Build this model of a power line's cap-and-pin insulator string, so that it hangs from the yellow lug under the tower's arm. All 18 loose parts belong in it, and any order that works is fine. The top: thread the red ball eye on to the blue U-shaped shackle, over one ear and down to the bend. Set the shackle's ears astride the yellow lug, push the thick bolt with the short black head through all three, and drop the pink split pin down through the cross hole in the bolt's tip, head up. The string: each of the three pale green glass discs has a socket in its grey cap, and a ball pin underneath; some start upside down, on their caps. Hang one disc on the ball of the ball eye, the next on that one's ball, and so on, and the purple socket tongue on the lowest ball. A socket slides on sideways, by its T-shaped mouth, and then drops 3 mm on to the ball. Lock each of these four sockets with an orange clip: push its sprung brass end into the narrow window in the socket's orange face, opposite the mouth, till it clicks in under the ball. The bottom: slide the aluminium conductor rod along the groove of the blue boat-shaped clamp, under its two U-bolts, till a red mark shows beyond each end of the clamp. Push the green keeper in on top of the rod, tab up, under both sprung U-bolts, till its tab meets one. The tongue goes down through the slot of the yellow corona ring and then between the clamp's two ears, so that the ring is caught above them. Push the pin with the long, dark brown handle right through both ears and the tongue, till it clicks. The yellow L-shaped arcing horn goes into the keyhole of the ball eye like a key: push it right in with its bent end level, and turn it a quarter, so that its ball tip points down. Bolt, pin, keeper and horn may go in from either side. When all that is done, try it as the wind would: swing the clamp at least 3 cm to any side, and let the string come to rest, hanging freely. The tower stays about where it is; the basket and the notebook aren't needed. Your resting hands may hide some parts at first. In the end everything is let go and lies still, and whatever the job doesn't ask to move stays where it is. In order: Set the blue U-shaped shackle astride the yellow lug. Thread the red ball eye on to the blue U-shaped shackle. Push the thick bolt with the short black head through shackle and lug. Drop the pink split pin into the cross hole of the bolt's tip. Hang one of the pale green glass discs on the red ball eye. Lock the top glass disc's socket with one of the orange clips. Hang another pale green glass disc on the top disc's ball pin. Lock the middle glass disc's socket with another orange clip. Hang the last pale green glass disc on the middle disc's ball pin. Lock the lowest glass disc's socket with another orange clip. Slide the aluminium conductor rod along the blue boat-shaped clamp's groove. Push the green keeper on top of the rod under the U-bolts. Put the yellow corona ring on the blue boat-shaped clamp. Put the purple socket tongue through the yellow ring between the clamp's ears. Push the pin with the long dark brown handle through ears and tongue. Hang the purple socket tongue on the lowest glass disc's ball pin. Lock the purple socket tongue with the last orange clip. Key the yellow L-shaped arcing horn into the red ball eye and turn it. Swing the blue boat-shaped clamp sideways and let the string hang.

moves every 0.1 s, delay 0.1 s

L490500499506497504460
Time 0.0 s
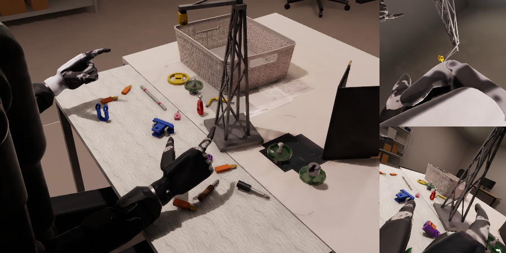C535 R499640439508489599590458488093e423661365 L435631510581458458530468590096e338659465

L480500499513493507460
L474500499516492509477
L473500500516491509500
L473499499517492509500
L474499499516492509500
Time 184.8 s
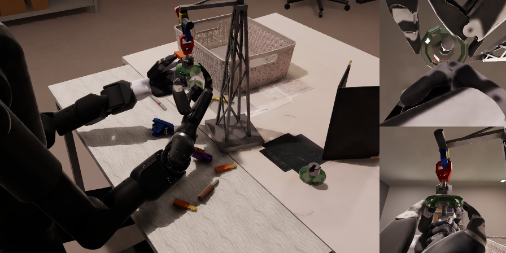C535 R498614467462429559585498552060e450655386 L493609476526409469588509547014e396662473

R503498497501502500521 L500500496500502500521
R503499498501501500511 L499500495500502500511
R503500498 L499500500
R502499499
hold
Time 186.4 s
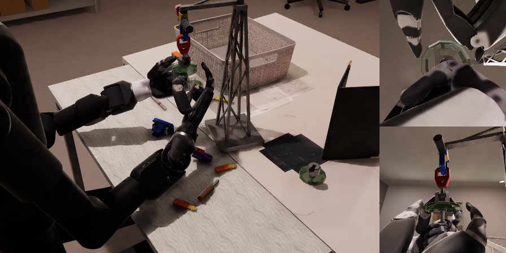C535 R498613467463429560586497550072e450655386 L493609475525409468589509545023e396662473

R495506504497501501500
R495504504497501501500
R495503506
R495502504498500500468
R497502502499500500468
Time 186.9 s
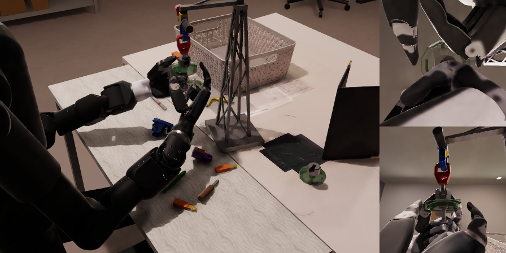C535 R497614469464431563587499549068e449655386 L493609475526409468589509545023e396662473

R499502501499500501484
R499503501499499501490
R499503500500499501490
R499503500500500500490
hold
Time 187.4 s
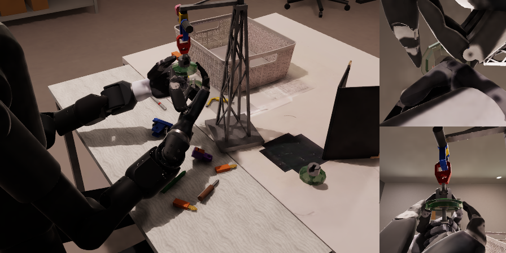C535 R496614469464431563587499549059e448655386 L493609475526409468589509545023e396662473

hold
hold
hold
L498501504500500498507
L496502506500501497507
L497503509500500497505
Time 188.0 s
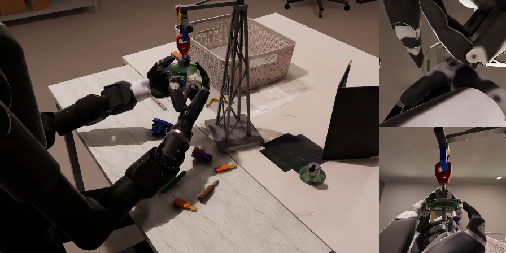C535 R496614469464431563587499549059e448655386 L492608475523408467590506543027e396662474

L497504511500499497500
L498503508
L498502508500500498500
L497500508500500496500
L498501509500500497500
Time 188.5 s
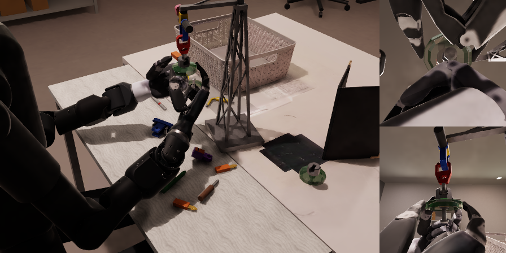C535 R496614469464431563587499549059e448655386 L490610477519408467590503543027e395662475

L500501506500499499476
L500500504500499499476
L500499502500499499491
L500499502
L500499502
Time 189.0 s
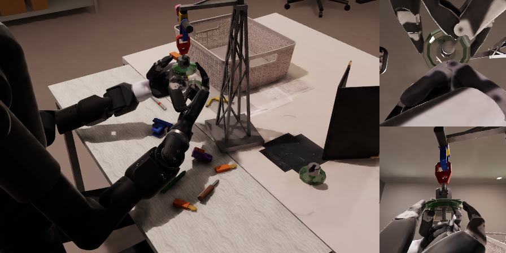C535 R496614469464431563587499549059e448655386 L490610479517407467591501542015e395662476

L500499502
L500499502
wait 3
R501499500 L501499498
L502499495
L503499493500501500500
R501499500500499500490 L504500492
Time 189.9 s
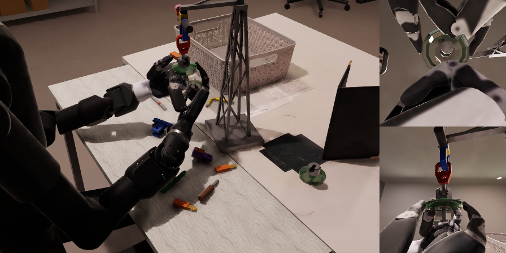C535 R496614469464431563587499549059e448655386 L490610479517407467590501543015e395662476

L504500491
R499499501499498499490 L504499491501502500500
L505499489
R498499501 L506499487
R498500501 L506499486
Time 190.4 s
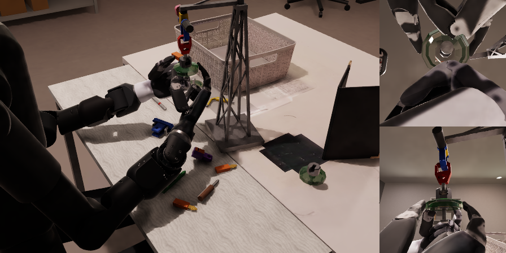C535 R497614469464431563587499549059e449655385 L491610478517407467590501544015e396661475

R497500502 L505499486501503501500
R496500502499497499490 L506499484501504501500
R496500503499497499490 L507499483501504501500
R495500503 L506499483501504501500
R494501504 L504499485501504501500
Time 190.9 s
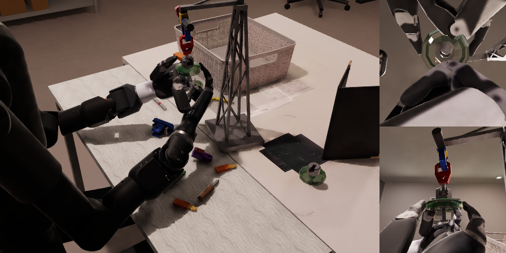C535 R499614468464432563587499549059e450655385 L493610477517407467590501544015e397661474

R494501504 L503500485501504501500
R493501505 L504500485501504501500
R493501505 L504500486501504501500
R494501504 L503500486501504501500
R493501505 L503500486501504501500
R493501504 L504500486501504501500
R495499503 L503501488501503501500
R497497501501499500490 L503501489
R498495500 L502501491
R499493499502500499490 L502501492501502501500
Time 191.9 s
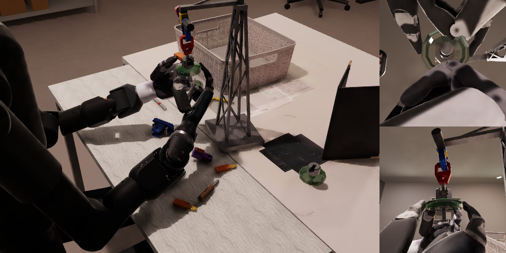C535 R499614468463432563587499550059e450655385 L493610477517407467590501544015e397661474

R500492498 L501502493
R500493498 L501502493
R500494498 L501502493
R500495498502501499521 L502502493500502501521
R500495498502501499521 L501502493500502501521
R500494498502500499511 L501502493500502501510
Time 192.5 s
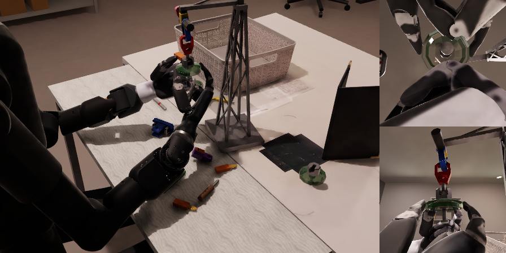C535 R498614468463432563587499550067e450655385 L493610476517407467590501543022e398661474

R501494498502500499505 L501501496
R501496498
R501497499
R501498499
hold
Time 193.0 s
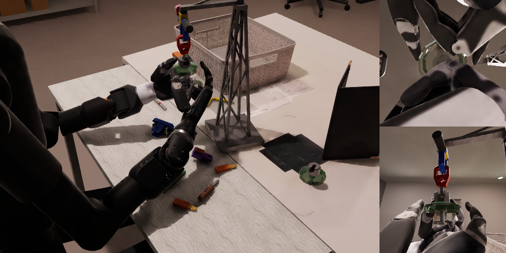C535 R498613468462431562586498550068e450655385 L493610475517407467591501542023e398661474

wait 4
R503507494 L497508506
R506514488500501501500 L494516511
R512521480497502501500 L494519515504497500540
R516525473495503500500 L495519517508494501540
R514520477496503499500 L496512513507495501536
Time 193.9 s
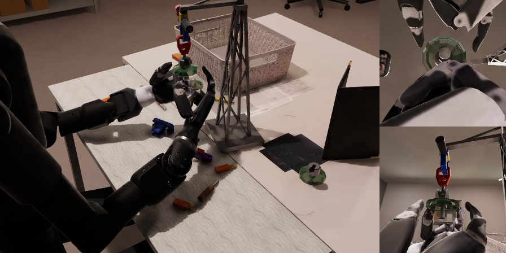C535 R500616463462431562587497550068e451655382 L492614476516408463591499542049e396661475

R512508474494503496500 L498506509508496501519
R510496469493504494500 L499503505511495500510
R511491463492505492500 L500502505512494500500
R508491461490505491500 L500502505512494500500
R504490462489504491500 L500501504513495500500
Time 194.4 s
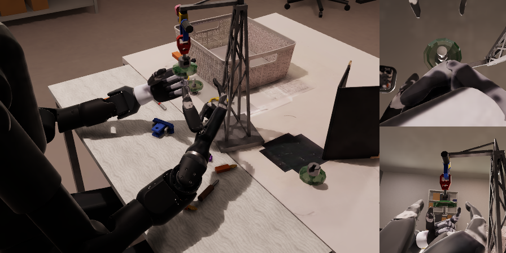C535 R505615449460440570589494545068e454655369 L491617479521416450587493549073e394661479

R501488463489504491500 L500501504512495499500e500499504
R495488465488503490500 L500502505513495499500e500499504
R490487465487502490500 L499501506514495499500
R490490472489502492500 L499501504511496499500
R496497484493502495500 L498501505513495499500
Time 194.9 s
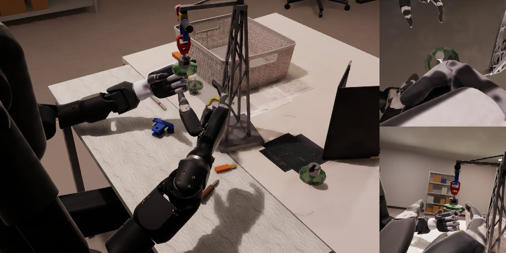C535 R503607432455461581589486543068e457651350 L492619479526431433583480552073e394660483

R499502494497501499500e506490481 L498503504517494499500
R500504499e506491485 L498504506519494498500e499497509
R501504499 L498503505519495498500e500497508
R502503498 L498503506518495498500
R502502499 L497504506519495498500
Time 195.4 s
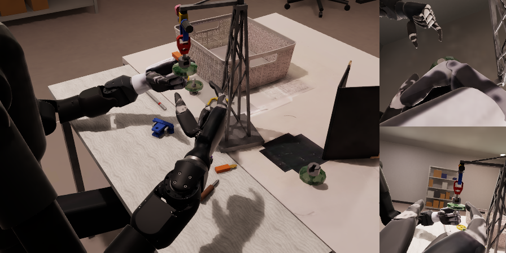C535 R502607431455463581589486543068e459647343 L491622479532454417578463550073e392659487

R501502500 L497505506519496498500
Re504494492 L497506506519496498500
Re505493491 L498508505519496499500
L497510506519496499500
L497511506519495500500
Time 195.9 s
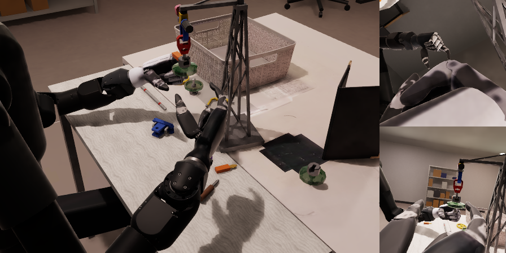C535 R502608431455464582589487543068e460646341 L491627481538484409574447541073e390657493

L497512507519495501500
L496514508519495501500
L496516509518495501500
L495515510518495501500
Re504496495 L495514510519496501500
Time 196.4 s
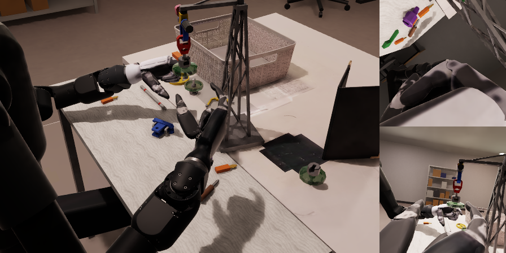C535 R502608431455464582589487543068e460646341 L490634484546512412573438529074e387655498

Re504495495 L494514512519496501500
L494513512518495500500e486489521
L494512513518495500500e485487523
L493515514520496502500
L494511516520496501500
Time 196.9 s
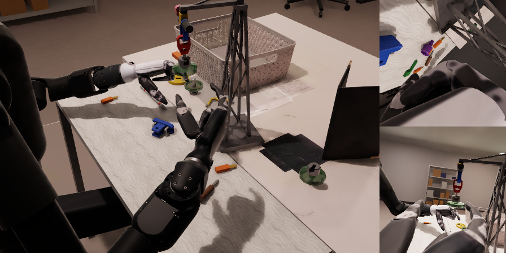C535 R502608431455464582589487543068e461645340 L487643490552543426572432512074e381651506

L495508515519496500500
L496507515519496499500e491485520
L496506516519497499500e491483522
L497508516520498500500
L499506517520498500500
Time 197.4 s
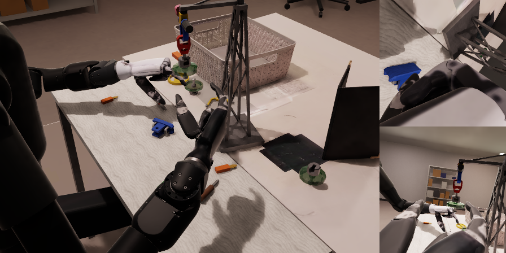C535 R502608431455464582589487543068e461645340 L486647496556562446572431495074e378646513

L501507516519498500500
L503507516519498501500e501483517
L505508516519499502500e504481518
L506508516520500502500
L509507518520500502500
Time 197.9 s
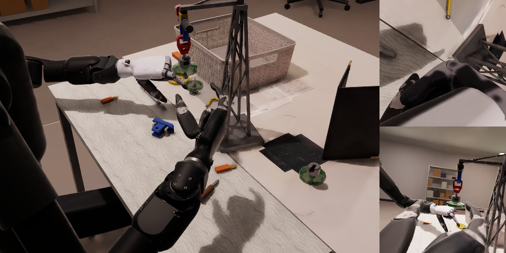C535 R502608431455464582589487543068e461645340 L487652503556579474573438472074e379640519

L510508518520500502500
L510507519519501503500
L510506519519501503500e513481513
L510504520520501503500e513480513
Re502497497 L510503521520500503500
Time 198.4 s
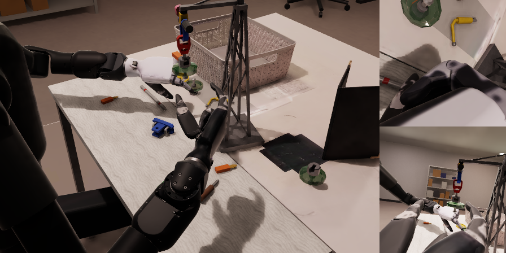C535 R502608431455464582589487543068e461645339 L492656511552586501575455452074e384634523

Re502497497 L510502523520500502500
L509502524519500503500
L508501525519500503500
L508499526520500503500
L507498524518500504500e511479510
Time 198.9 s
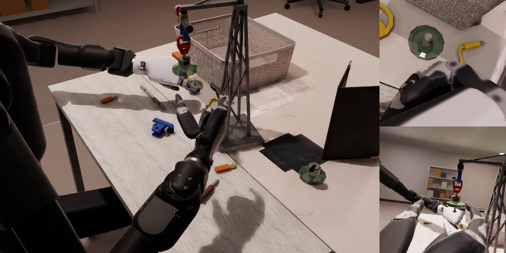C535 R502608431455464582589487543068e461644339 L496657521549583527576474441074e389628526

L505498522515500504500e510480509
L505495520513500502500
L503495514508499501500
L502497511506499501500
L501498511506499501500
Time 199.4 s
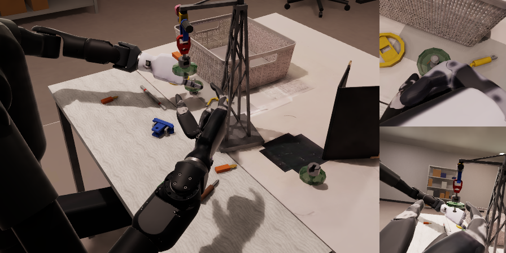C535 R502608431455464582589487543068e461644339 L498657528546577544576490436074e392622529

L501499512506499501500
L501499512506499501500
L501499512507499502500e504489504
L501498511507500502500e504488504
L501497510505500501500
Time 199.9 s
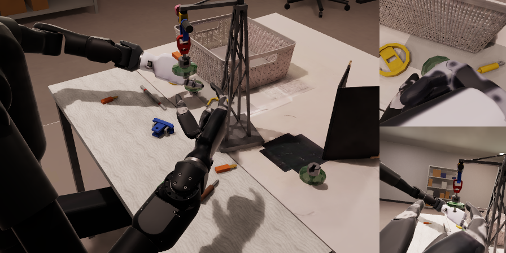C535 R502608431455464582589487543069e462644339 L499657531544573551576499435074e394620529

L501497508
L500498505
L499499503
L499499503
L499499503
L499499503
L499499502
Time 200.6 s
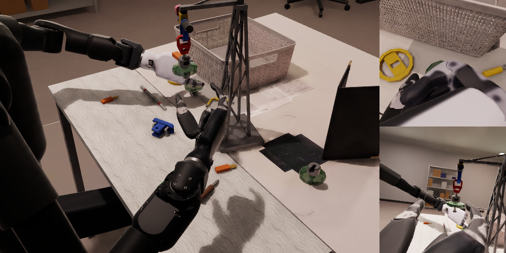C535 R502608431455464582589487543069e462644339 L499656533544572553577500436074e394618530

hold
hold
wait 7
L501507502
L502512503499499500500
L502514504
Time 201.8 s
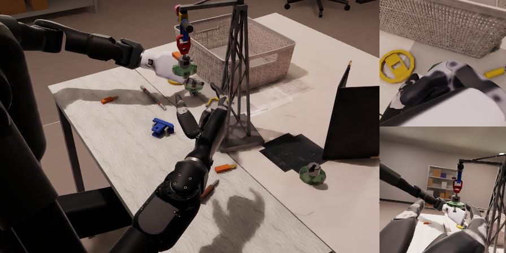C535 R502608431455464582589487543069e462644339 L499657535544572554577500437074e395619530

L502511499
L502510499
L502509500
L502510500
L501508499
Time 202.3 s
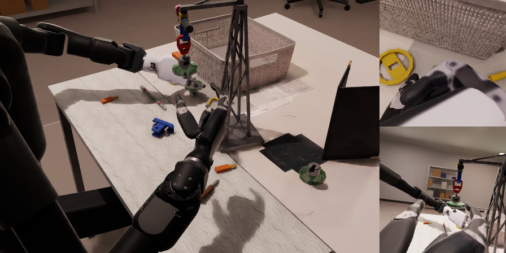C535 R502608431455464582589487543069e462644339 L500661536544572554578500437074e396620529

L501508499
L502508500
L501508500
L500506499500500500468
L500503498500500499468
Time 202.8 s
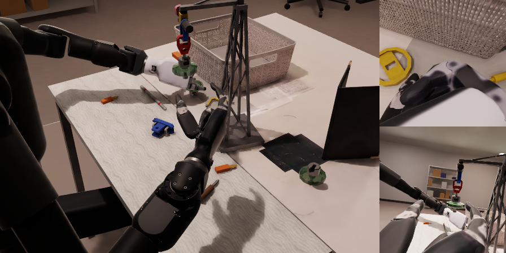C535 R502608431455464582589487543069e462644339 L500663537544572554578500437064e397621528

L500502498500500500484
L500503498500500500491
L500502497500500500491
L500502497500500500490
L500502498
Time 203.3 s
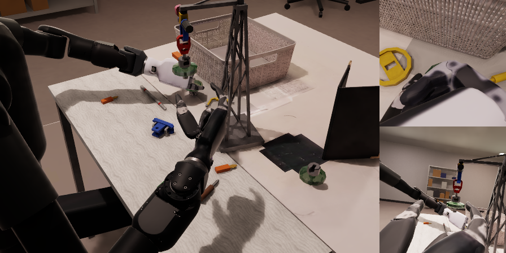C535 R502608431455464582589487543069e462644339 L500663537544572554578499437061e397622528

L500503499
L500502500
hold
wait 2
R500496507497495494507 L500490500
R500492514495491488507 L501479501
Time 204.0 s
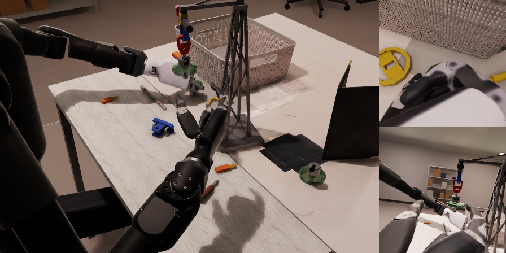C535 R502608432454465582589487544070e463643339 L501663536544571554578499437061e397622527

R502489516493489484505 L500478505494496501490
R503488516492489484500 L499479512489491500490
R504489515491490484500 L499480515487488500490
R505489514491490484500 L498483514486488500490
R505491515491490484500 L498484511485490501490
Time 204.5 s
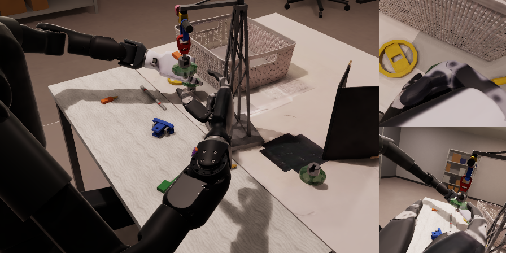C535 R502605439433490573573474564072e477633345 L498660538533583544586492449061e396620529

R505493517490490484500 L497485510484491501490
R503495521490491485500 L497484508484491501490
R502496524490491485500 L497483506484491501490e499485507
R501497525489491486500 L497483503484493501490e499482508
R501497525488491487500 L497480502485494501490
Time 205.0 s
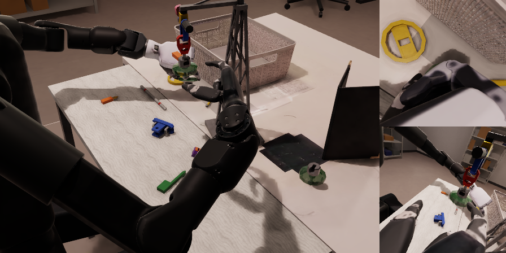C535 R503607449423521560555473579072e490621354 L496657538524595519592484466061e395618530

R500497524487492487500 L497480499484495502490
R499497524487492487500 L497479495484496501490
R497498525486492488500 L498478493483497501490
R495498526486493489500 L498478492482498501490e498484507
R493497525486494489500 L499479492483498501490e500483506
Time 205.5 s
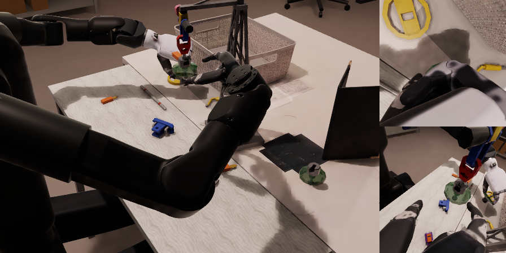C535 R503609458423547544541483590072e497609365 L493653532518598492595480476061e395614532

R493496524486494488500 L500480494484497501490
R493494522485495487500 L501485492484496502490
R494492521485496488500 L502489491483496503490
R495491514492497492500 L504491490483495504490
R497493508498498497500 L506492488483496504490
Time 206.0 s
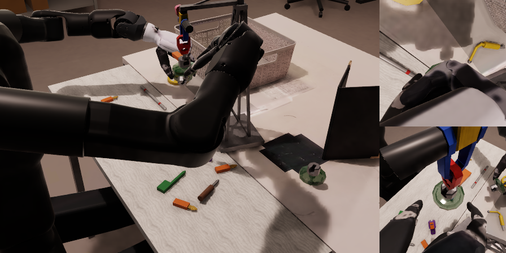C535 R500608468432570523532500595072e501595378 L492649526512591460598482489061e396612532

R498499503 L507493486482496504490e510497498
R499502500 L507494486482496504490e509498498
L505497487484497505490
L503499485483497506490
Re501494498 L503497482482498506490
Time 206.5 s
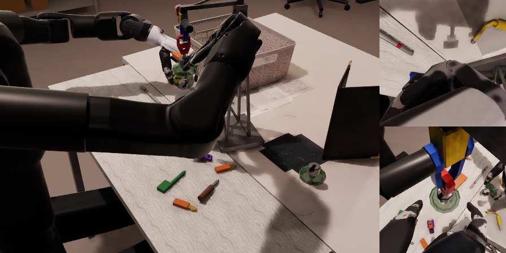C535 R500608468432570523532500595072e501593380 L493650516506575434600491498061e400613530

Re501493497 L503495482482498505490
R502498500 L503493482482499505490
R502496500 L502493481482500505490
L502491481482501504490
L502490480481501504490
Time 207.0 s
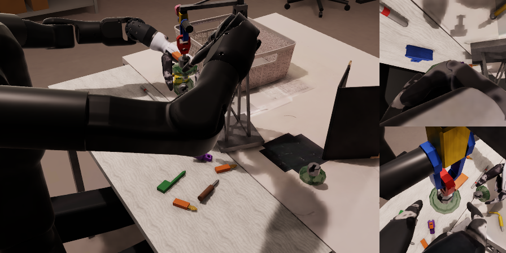C535 R500609468432570522531501595072e501592380 L493648505499550413600501499061e404616527

L502489480481502504490
L501488478481502504490
L501487478481502503490
L500486478481503502490
L499487477481503502490
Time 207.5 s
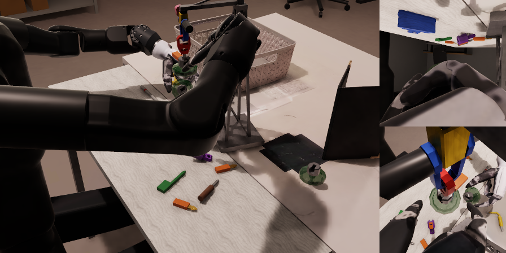C535 R500609468432570522531501595072e501592380 L492644495492522403600506493061e407621523

L499487476481503502490
L499487475481502502490e503521484
L499487475480502502490e502523483
L497486474479502501490
Re501494497 L496487474480502501490
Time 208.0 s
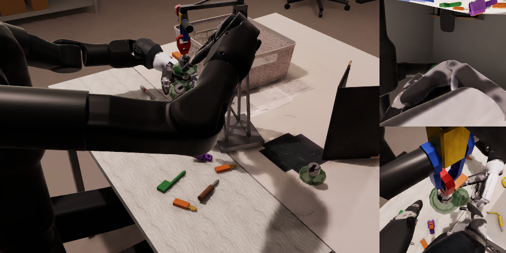C535 R500609468432570522531501595073e501592380 L491638481487486402599507486061e409630516

Re501494497 L495487476480502502490
L495487479480502502490
L494486481480502502490
L494485482480502502490
L493485484480503502490
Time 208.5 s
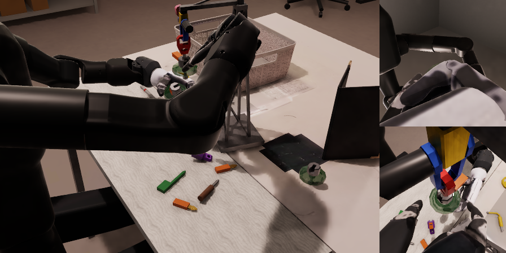C535 R500609468432570522531501595073e501590379 L488633470484453413598505479061e407639509

L492486487482503501490
L495490493488501501490
L496490495488502501490
L497489497487502501490
L497490496488502501490
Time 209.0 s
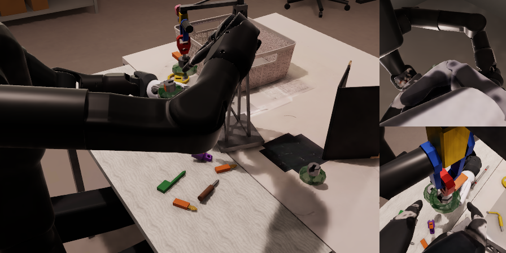C535 R500609468432570522531501595073e501590379 L486628465482433428597502475061e406645503

L501493500493501500490
L504495504
L508494506
L509492507
L508491506
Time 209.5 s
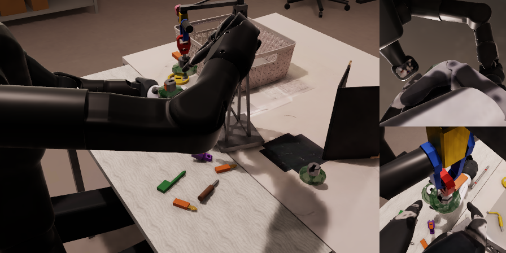C535 R500609468432570522531501595073e501590379 L487628465483428432596502473061e407646501

Re501495498 L505492505
Re501495498 L503493504
L501494504
L501494504
L501496502
